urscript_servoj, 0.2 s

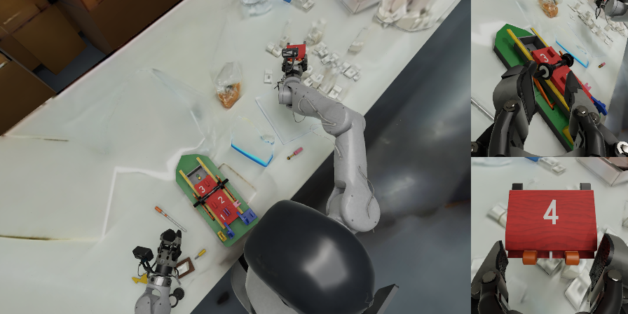R joints 17 -38 -63 -54 59 39 -28, 545 -747 176, 51 -84 -20, -80 -55 26, 93. L joints -31 -8 61 -115 -1 -32 19, 380 189 215, 52 -84 -14, -68 -51 52, 27. Camera 209 44 1186, 20 -22 -95, -74 -68 0
servoj([0.3009, -0.6699, -1.0999, -0.9472, 1.0329, 0.6855, -0.4844]) # right
rq_move(59) # right
servoj([-0.5356, -0.1340, 1.0699, -2.0146, -0.0213, -0.5548, 0.3385]) # left
rq_move(198) # left

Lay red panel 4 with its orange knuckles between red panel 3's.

servoj([0.3116, -0.7428, -1.1311, -0.9577, 0.9460, 0.6514, -0.5185]) # right
rq_move(144) # right
servoj([-0.5220, -0.1939, 1.0489, -2.0241, 0.0546, -0.4659, 0.4545]) # left
rq_move(195) # left
